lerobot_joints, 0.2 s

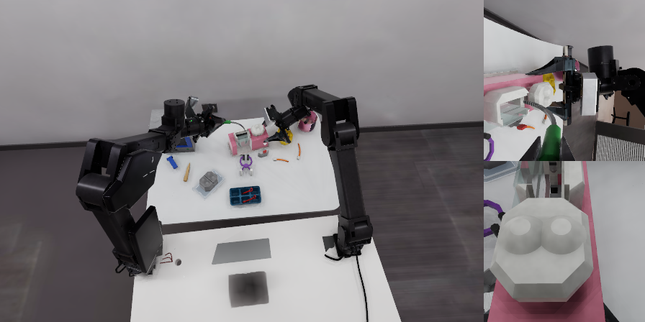R joints 7 149 114 -59 -54 -99, 448 -116 56, -15 80 -58, 98 19 1, 60. L joints -19 105 61 13 36 -59, 419 41 201, 43 -79 -44, 7 -46 89, 11. Camera -115 12 931, 46 -3 -89, -10 -100 -2
{"right_j1.pos": 7.1, "right_j2.pos": 149.0, "right_j3.pos": 113.7, "right_j4.pos": -59.1, "right_j5.pos": -53.5, "right_j6.pos": -98.5, "right_grip.pos": 68, "left_j1.pos": -19.3, "left_j2.pos": 105.3, "left_j3.pos": 60.6, "left_j4.pos": 13.1, "left_j5.pos": 35.6, "left_j6.pos": -58.5, "left_grip.pos": 13}

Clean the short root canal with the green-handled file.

{"right_j1.pos": 7.1, "right_j2.pos": 149.0, "right_j3.pos": 114.0, "right_j4.pos": -59.6, "right_j5.pos": -53.8, "right_j6.pos": -98.9, "right_grip.pos": 22, "left_j1.pos": -19.5, "left_j2.pos": 107.9, "left_j3.pos": 59.2, "left_j4.pos": 16.7, "left_j5.pos": 35.3, "left_j6.pos": -59.1, "left_grip.pos": 0}
